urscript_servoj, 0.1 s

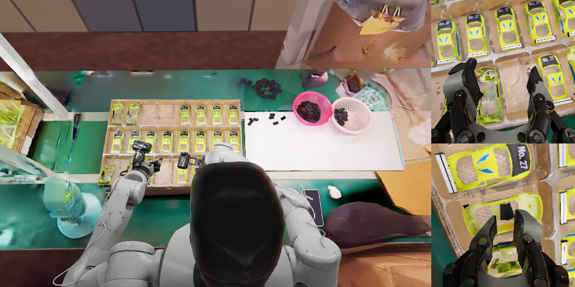R joints -42 -82 33 -84 -52 -21 76, 401 87 108, 12 41 -91, 98 -22 4, 23. L joints 96 -48 -88 -125 50 11 -51, 426 279 185, 73 -17 -67, -22 -98 0, 65. Camera 29 29 1281, 39 -2 -92, -3 -100 1
servoj([-0.7413, -1.4314, 0.5833, -1.4653, -0.9160, -0.3720, 1.3351]) # right
rq_move(207) # right
servoj([1.6798, -0.8348, -1.5298, -2.1748, 0.8804, 0.1889, -0.8845]) # left
rq_move(118) # left

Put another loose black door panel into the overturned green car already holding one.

servoj([-0.7761, -1.3615, 0.6490, -1.5708, -0.8751, -0.3632, 1.2946]) # right
rq_move(208) # right
rq_move(121) # left
